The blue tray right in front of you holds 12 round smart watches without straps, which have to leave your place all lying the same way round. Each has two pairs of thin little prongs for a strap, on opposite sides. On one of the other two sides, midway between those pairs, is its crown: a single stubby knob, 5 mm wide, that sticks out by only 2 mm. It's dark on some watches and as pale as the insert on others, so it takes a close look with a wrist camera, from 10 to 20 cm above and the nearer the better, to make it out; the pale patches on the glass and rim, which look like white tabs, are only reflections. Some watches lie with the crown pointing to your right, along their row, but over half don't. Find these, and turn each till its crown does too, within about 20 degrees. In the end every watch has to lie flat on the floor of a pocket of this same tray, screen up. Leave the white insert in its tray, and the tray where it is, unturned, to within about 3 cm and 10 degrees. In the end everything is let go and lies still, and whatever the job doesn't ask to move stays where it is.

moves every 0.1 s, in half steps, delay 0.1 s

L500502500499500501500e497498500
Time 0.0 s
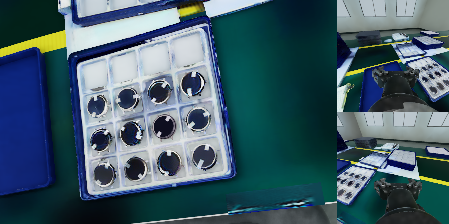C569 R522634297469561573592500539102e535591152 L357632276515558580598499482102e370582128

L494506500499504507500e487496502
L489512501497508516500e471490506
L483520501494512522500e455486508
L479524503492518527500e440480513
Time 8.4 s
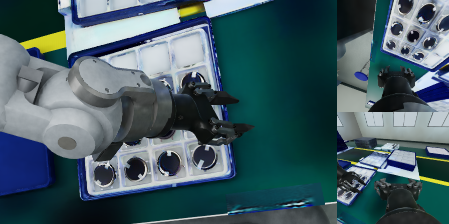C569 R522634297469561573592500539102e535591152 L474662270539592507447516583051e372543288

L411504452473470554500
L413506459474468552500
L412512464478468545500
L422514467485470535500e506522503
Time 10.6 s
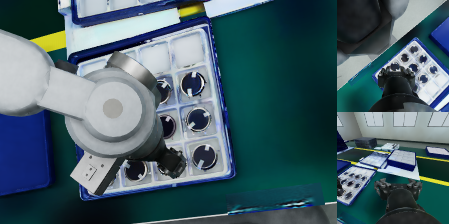C569 R522634297469561573592500539102e535591152 L444669255490598486416500555045e378545289

L500486500494470500490
L502492504493450499490
L501494501492434500490
L501494501490422502490
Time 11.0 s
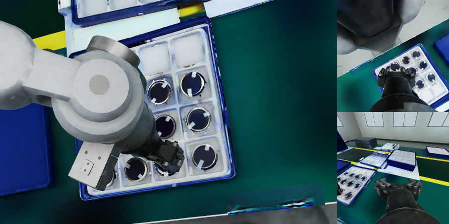C569 R522634297469561573592500539102e535591152 L444667255496597478403501523045e371546288

L501494501492414503490
L503496503495412506490e457498485
L504498498497414506490e467492489
L500498503499416499490
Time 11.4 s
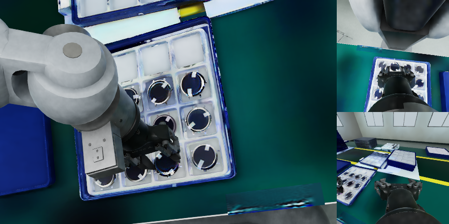C569 R522634297469561573592500539102e535591152 L445666256508597476408498461045e358550283

L496498496494414489490
L500494492491414486490e392538435
L504492493489414485504e406538428
L501496496494416497500
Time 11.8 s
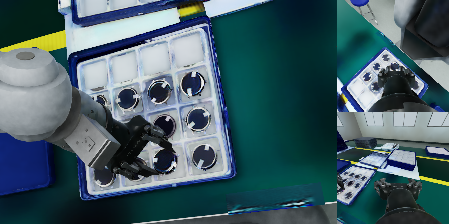C569 R522634297469561573592500539102e535591152 L445666256530594483450501413045e343554274

L497504494493416510490
L500504497501422528490e631378602
L494504495505430548490e687378642
L483504504511440550490e684402625
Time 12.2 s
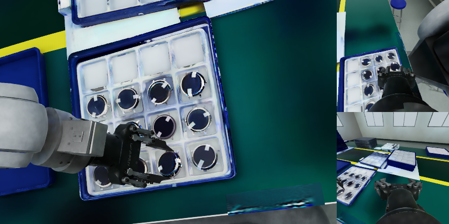C569 R522634297469561573592500539102e535591152 L450665255538592492494494400045e342553272

L454518507511440550490e649434586
L451516504511458539504e603458553
L462508503507480525500e557478527
L487500499502498507490
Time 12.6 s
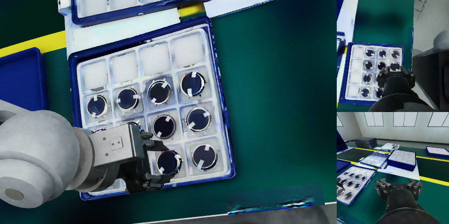C569 R522634297469561573592500539102e535591152 L443667255517598504521500402045e360545284

hold
hold
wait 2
L503506503
L506514503
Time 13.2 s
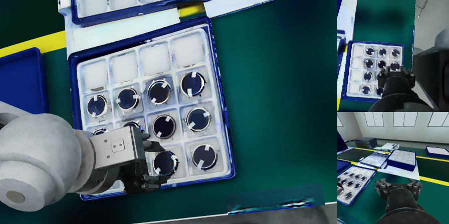C569 R522634297469561573592500539102e535591152 L443668256517598504521500402045e362543285

L504516501e539474514
L501514499e549460517
L496508504501500501514
L494506500500500500506
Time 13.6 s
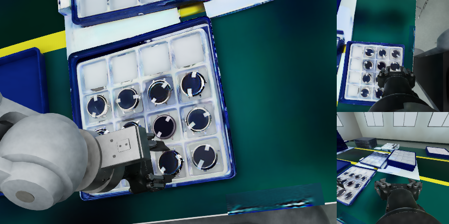C569 R522634297469561573592500539102e535591152 L444670256517598504521500402047e368539287

L499502499e532468507
L497500500e537462509
L496486502
L496474499
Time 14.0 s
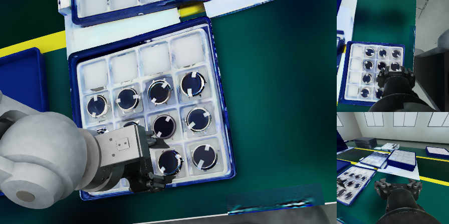C569 R522634297469561573592500539102e535591152 L444669256517598504521500402051e370535287

L493472499501512493500
L484478499502524486500
L458488489499540486500e461438478
L450490487501554484500e467428473
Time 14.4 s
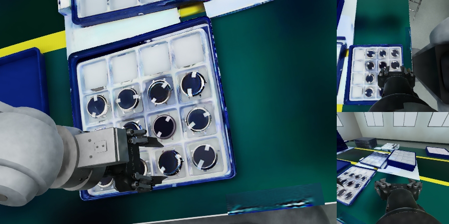C569 R522634297469561573592500539102e535591152 L442665256527596501503500400051e364528284

L437500489499560489500
L436506488497560494500
L446508497497548497500
L460508499497536497500e488486489
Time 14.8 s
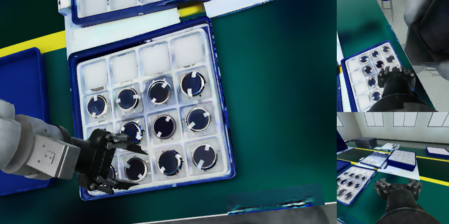C569 R522634297469561573592500539102e535591152 L431665253531594488463501407051e360518281

L477506498499518499500e483500492
L492502500
hold
L497498497
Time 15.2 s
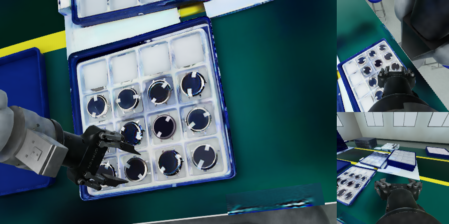C569 R522634297469561573592500539102e535591152 L429666254531594486456501410051e359517280

L497498497
L497498497
L497498497
hold
hold
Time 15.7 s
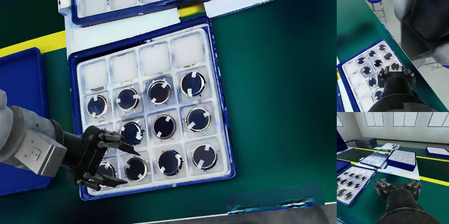C569 R522634297469561573592500539102e535591152 L429666254531594485456500410051e359517280

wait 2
L500510497
L501518496
L501524499
L500524503e486534504
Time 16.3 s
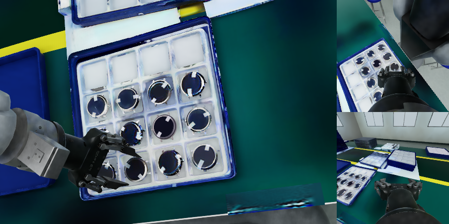C569 R522634297469561573592500539102e535591152 L429668253531594485456500410051e359519281

L500514503500500500487e480526498
L503504503499498499487
L504500504500500500490
L503498503500500500493
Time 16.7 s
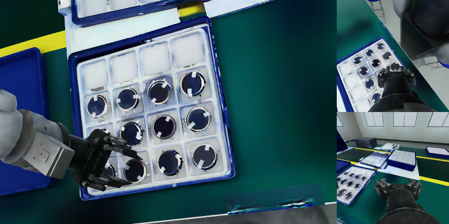C569 R522634297469561573592500539102e535591152 L428670253531594484456499410045e358522281

L503490503500500500493
L501482501501500499493e482492490
L501482501501516499490e495486493
L501488499500532500490
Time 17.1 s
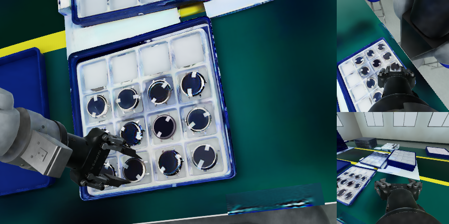C569 R522634297469561573592500539102e535591152 L428668252530594482452499412045e359520281

L505492507500554500504
L502496507501570499500
L499498513503582500490e549498517
L499498510503590500490e542512516
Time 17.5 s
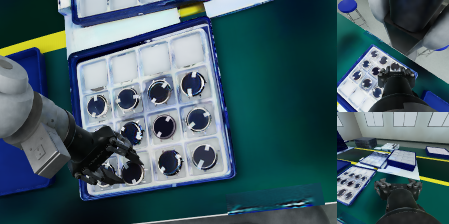C569 R522634297469561573592500539102e535591152 L428667251518594470416499446045e370517283

L509500511501592499504
L507502507501594499500
L503504508503586500490e545528516
L503502508501578501490e521540513
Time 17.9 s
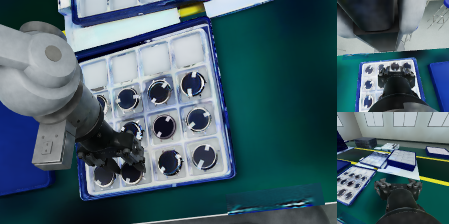C569 R522634297469561573592500539102e535591152 L428667252495594466401499511045e382518286

L510502501499558499504
L510502504500544497500
L502502504500522500490e493522505
Le480522504
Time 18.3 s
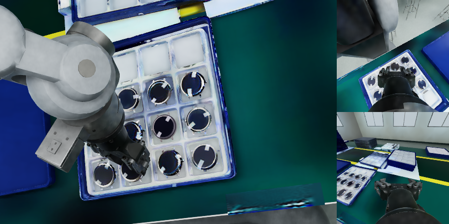C569 R522634297469561573592500539102e535591152 L428667252484594469409499542045e385523288

L504500498501498499504
L504500501
L501498499500500500490
hold
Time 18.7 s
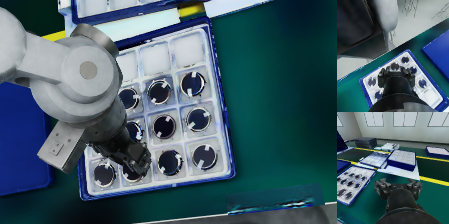C569 R522634297469561573592500539102e535591152 L429667252485594469409499542045e383525288

L501500501500500500504
hold
L500500500500500500490
hold
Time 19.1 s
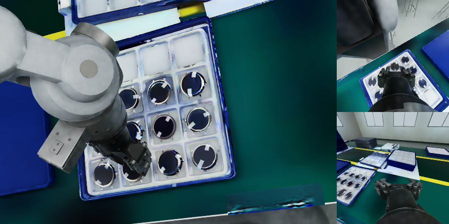C569 R522634297469561573592500539102e535591152 L429667252485594469409499542045e383525288

L500500500500500500504
L500508500
L499514499500500500490
L499516499e463546502
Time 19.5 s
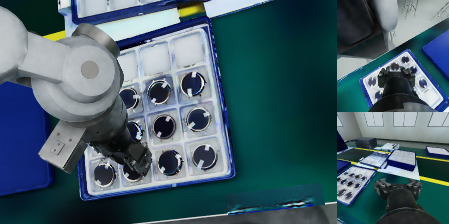C569 R522634297469561573592500539102e535591152 L429668252485594469409499542045e382527289

L499514499500500500504e450556501
L503508497499498499514
L504502498499500499506
L501498501e471526496
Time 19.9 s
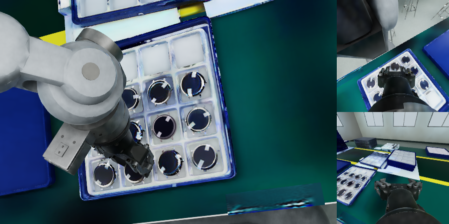C569 R522634297469561573592500539102e535591152 L429670252485594469409499542053e376534289

Le464532495
L503486497
L503472500
L498472517510500495500
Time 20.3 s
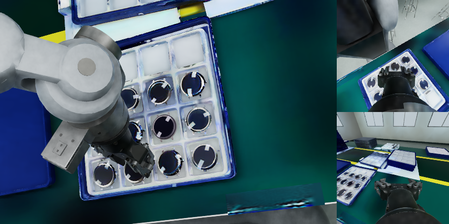C569 R522634297469561573592500539102e535591152 L429668252485594469409500542051e371536288

L493478534518500492500e444496485
L489488552530498487500e424500477
L488496567539498481500
L487500550532500483500
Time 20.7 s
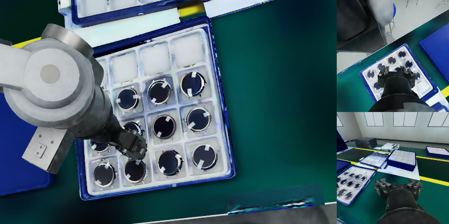C569 R522634297469561573592500539102e535591152 L428665265495599490409500541051e363533285

L488504535523500489500
L494504513511500497500
L494500500
hold
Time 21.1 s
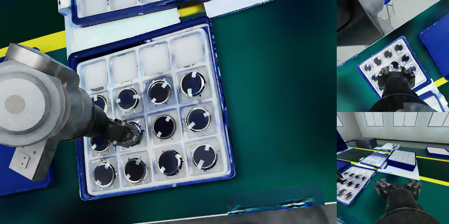C569 R522634297469561573592500539102e535591152 L427666269500600500409500542051e357532283

hold
hold
hold
hold
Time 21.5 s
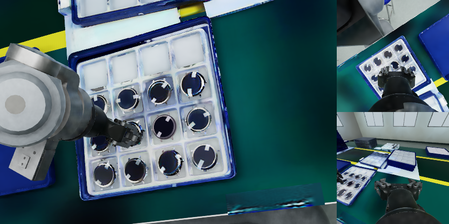C569 R522634297469561573592500539102e535591152 L427666269499600500409499541051e357532283

hold
hold
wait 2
L500510500
L499520499
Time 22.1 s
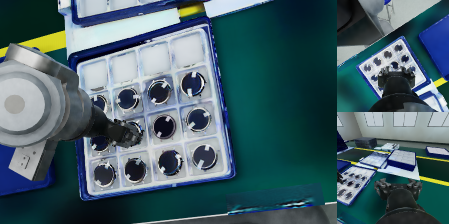C569 R522634297469561573592500539102e535591152 L427666269499600500409499541051e357534283

L497526500
L497524500
L499514501500500500487
L500506500499500499487
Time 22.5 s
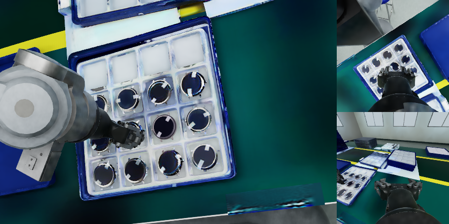C569 R522634297469561573592500539102e535591152 L426670269499600500409499541048e358536283

L501502501500500500490e510488504
L500500500500498500493e510488504
L500492500500500500493
L497484500500500500493
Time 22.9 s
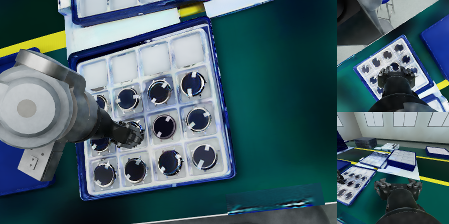C569 R522634297469561573592500539102e535591152 L426670269500600500409500541045e358535283

L500482500500486500490
L501486501500470500490
L503492503500450497490
L503494500500436494504
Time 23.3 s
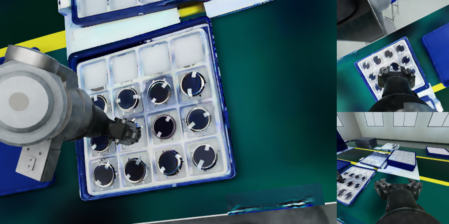C569 R522634297469561573592500539102e535591152 L426667269500600500402500521045e355535282

L501496499498426493500e465516485
L503496500498420490490e462516479
L503498503498424496490
L501502499497430500504
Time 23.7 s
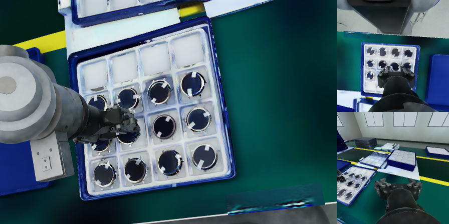C569 R522634297469561573592500539102e535591152 L426666269505600500406504466045e349540279

L504504501497448506500
L502506504499462510490e534502519
L505502507502482507490e535488521
L500500508503496503504
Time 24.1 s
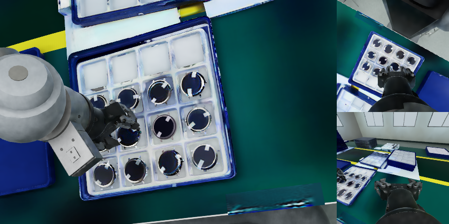C569 R522634297469561573592500539102e535591152 L426667269501600499419500441045e349544279

L497502503
L497500503501500501490
hold
L499500501500500500504
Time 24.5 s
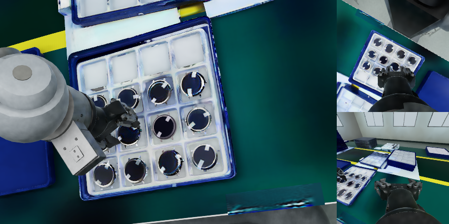C569 R522634297469561573592500539102e535591152 L426667269500600500419500441045e351543280

hold
L500500500500500500490
hold
L500500500500500500504
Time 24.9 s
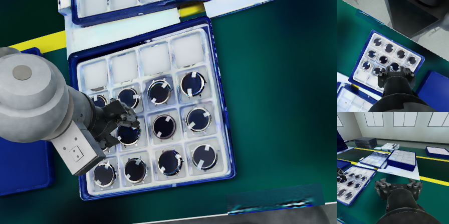C569 R522634297469561573592500539102e535591152 L426667269500600500419500441045e351543280

hold
L500500500500500500490
L503508500
L504514498500500500504
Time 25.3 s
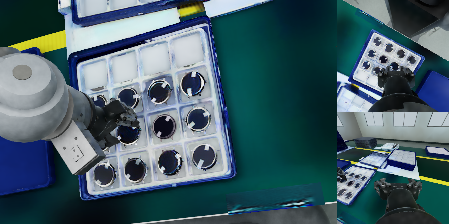C569 R522634297469561573592500539102e535591152 L426668270500600500419500441045e352543280

L503516497e523490513
L500514500500500500490e526480513
L499506504501500501514
L499504501501500501506
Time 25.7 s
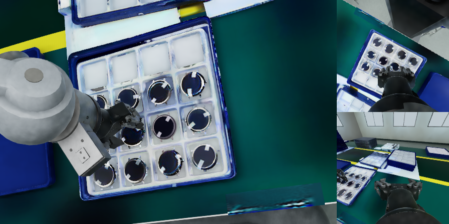C569 R522634297469561573592500539102e535591152 L427670269500600500420500441046e355541282

L497500500
Le517474508
L500486500e519460506
L500472500
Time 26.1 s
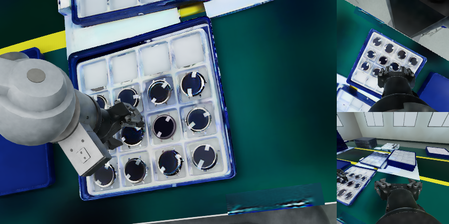C569 R522634297469561573592500539102e535591152 L426669270500600500420500440051e356538283

L518472492486498495500
L537476482473494492500
L573480488470486489500e520506510
L602484476468482488500e544522520
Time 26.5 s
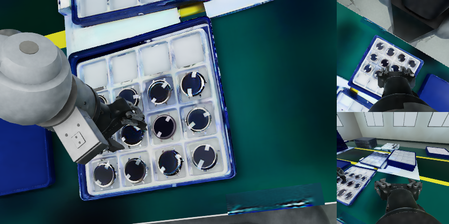C569 R522634297469561573592500539102e535591152 L434664265505599484423494437051e359537284

L620498474484484491500
L620510471498482493500
L595512470512486495500
L563512481521490500500e597474520
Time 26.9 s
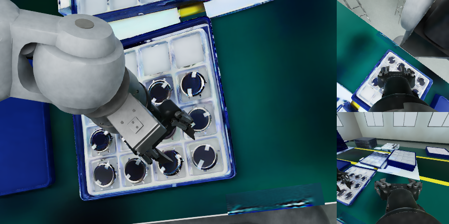C569 R522634297469561573592500539102e535591152 L456665261512598482431496428051e371542288

L532504483513498501500e577452516
L503502497507504501500
L493504502
hold
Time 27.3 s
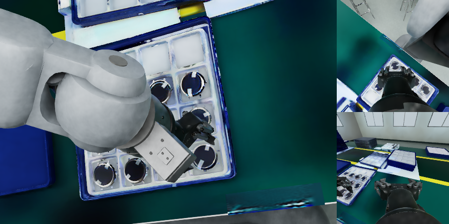C569 R522634297469561573592500539102e535591152 L460666258513599488431500427051e380540290

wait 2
L499508499
L500518497
L500524500e523494502
L501524501e530486503
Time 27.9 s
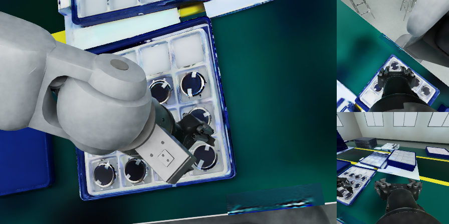C569 R522634297469561573592500539102e535591152 L460669257513598488432500427051e381540290

L499512504500500500487
L499504501499500501487
L501500501500500500491
L501500501500500500493e516480501
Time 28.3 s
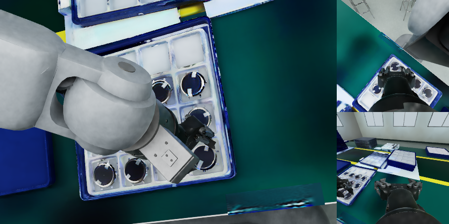C569 R522634297469561573592500539102e535591152 L460670258513598488431500427045e384538290

L501490501500500500493e516472501
L499482501501500501493
L501480499492486490490
L504482496486474479490
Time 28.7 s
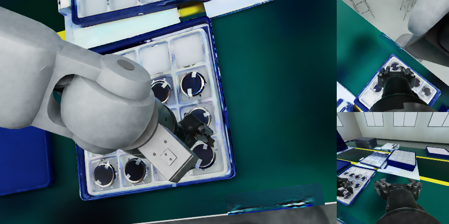C569 R522634297469561573592500539102e535591152 L460668258515598487434500425045e379537289

L501482501474456466490e373518474
L507478493465444455504e352526455
L496486502462426468500
L498490493455416481490
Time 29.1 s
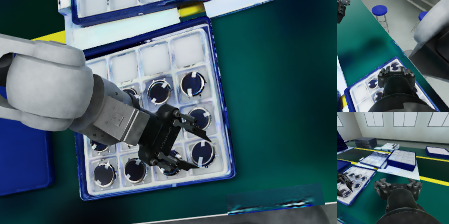C569 R522634297469561573592500539102e535591152 L460665258546587479469494405045e358542283

L506494497461410505490e443542468
L503500500465410527490e493528493
L505500494472416543490
L501506493477418552504
